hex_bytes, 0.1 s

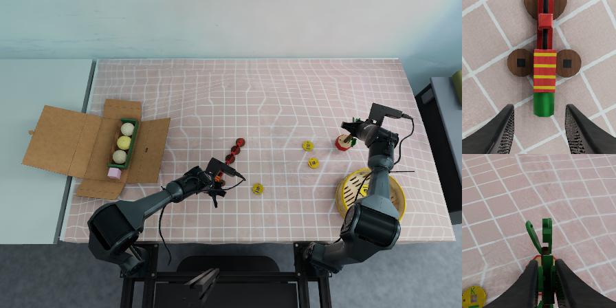R 435 850 411, 17 82 54, 95 1 -32, 12. L -80 969 237, 8 98 17, 86 2 -51, 40. Camera 1016, 0 94 35, 100 0 0

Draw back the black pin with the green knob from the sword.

8438A38317C9802851FFF8057FF803800800800987
